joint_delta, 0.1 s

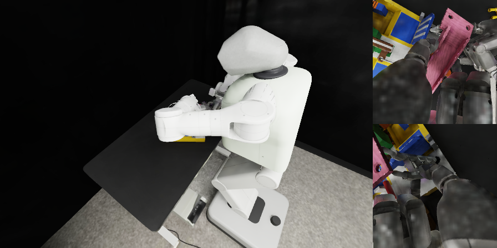R joints 102 -58 -52 110 133 -16 -11, 351 -148 103, 80 35 -48, 50 -83 24, 6, tips -39 -89 191, -40 -102 193, -24 -79 96, -4 -83 91, 16 -88 80. L joints 94 -27 -25 98 137 -41 3, 335 -87 165, 43 -74 -51, -90 -37 -23, 37, tips -46 72 198, -46 119 198, -25 76 100, -5 79 94, 14 83 85. Camera -22 656 935, 36 -57 -74, -84 -54 0

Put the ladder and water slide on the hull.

R500500500500500500500494t500500500i500500500r500500500l500500500 L495499500498494500495483t500500500r500500500
